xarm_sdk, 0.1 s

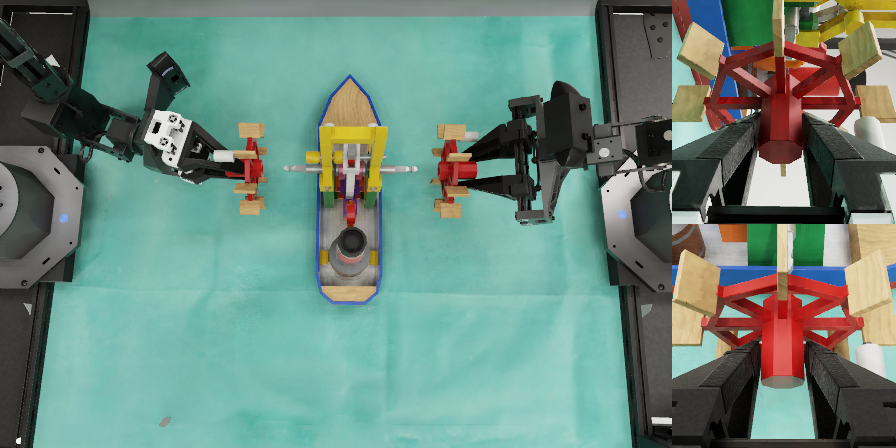R 50 -163 95, 0 86 -50, 100 0 0, 21. L 57 141 88, -27 -96 -2, 1 -3 100, 22. Camera -133 2 687, 19 1 -98, 1 -100 -1
right.set_servo_cartesian([50.5, -163.1, 94.7, 179.8, -59.7, 89.9])
right.set_gripper_position(281)
left.set_servo_cartesian([56.8, 141.2, 88.0, 91.4, 0.8, -15.9])
left.set_gripper_position(287)

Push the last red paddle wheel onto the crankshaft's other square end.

right.set_servo_cartesian([51.6, -156.1, 88.8, 180.4, -60.1, 89.7])
right.set_gripper_position(109)
left.set_servo_cartesian([55.2, 133.0, 89.6, 90.0, 0.5, -15.4])
left.set_gripper_position(114)
